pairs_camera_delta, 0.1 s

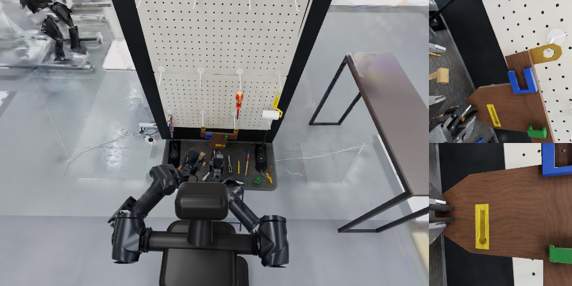R 12 64 1349, 2 -66 75, 100 8 5, 20. L -96 73 1235, 23 -42 88, 90 43 -2, 52. Camera 1369, 1 -55 -83

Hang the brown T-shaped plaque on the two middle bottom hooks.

R: position x=+0 y=-9 z=+5 rotation rx=+0.3 ry=+0.1 rz=-0.3 grip=-20 | L: position x=+0 y=+0 z=+0 grip=-1
